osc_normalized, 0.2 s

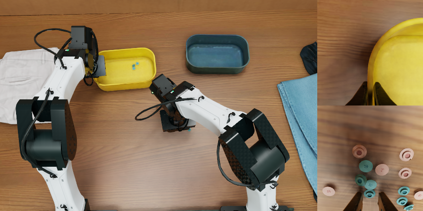R 291 -35 14, -2 -2 -100, 13 -99 2, 15. L 490 242 51, 38 3 -93, 8 -100 0, 4. Camera 31 29 905, 35 -1 -94, -3 -100 0

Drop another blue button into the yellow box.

[0.021, 0.021, 0.090, 0.039, -0.054, 0.014, 0.81, 0.000, 0.000, 0.000, 0.000, 0.000, 0.000, 0.98]
